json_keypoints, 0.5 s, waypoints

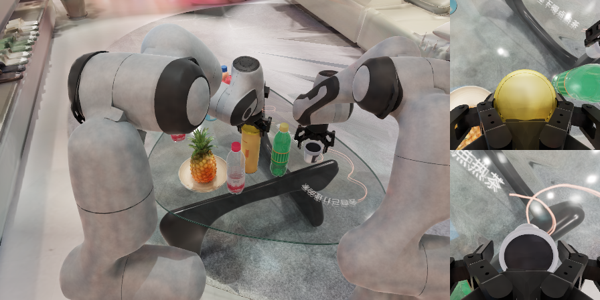R 623 -271 53, 0 1 -100, -34 -94 0, 85. L 571 -23 196, 32 -11 -94, -34 -94 -1, 64. Camera -264 88 879, 74 -1 -68, -4 -100 -2
{"right": {"points": [624.0, -271.6, 173.2, 641.1, -221.5, 53.4, 605.9, -320.3, 53.0]}, "left": {"points": [533.3, -9.5, 309.4, 556.7, -62.0, 196.0, 585.6, 16.9, 196.6]}}

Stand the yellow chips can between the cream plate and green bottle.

{"right": {"points": [624.6, -272.6, 174.8, 641.5, -224.7, 54.9, 607.4, -319.8, 54.7]}, "left": {"points": [536.5, -11.1, 295.0, 566.5, -48.5, 182.1, 583.4, -1.3, 182.1]}}
